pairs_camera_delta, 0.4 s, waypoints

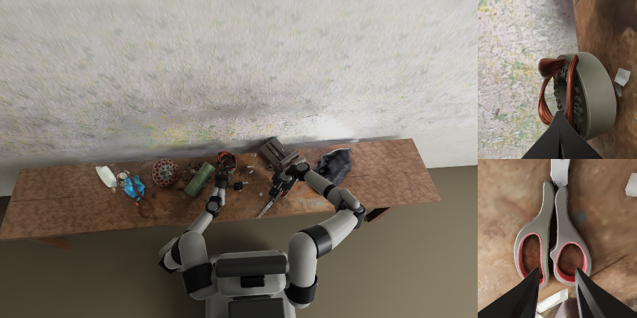R 213 144 1367, -3 53 85, -82 -50 28, 34. L -69 48 1391, 21 -74 64, -10 64 76, 0. Camera 1309, -2 -48 -88

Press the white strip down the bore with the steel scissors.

R: position x=+6 y=+5 z=+2 rotation rx=-0.5 ry=-0.3 rz=-0.7 grip=+1
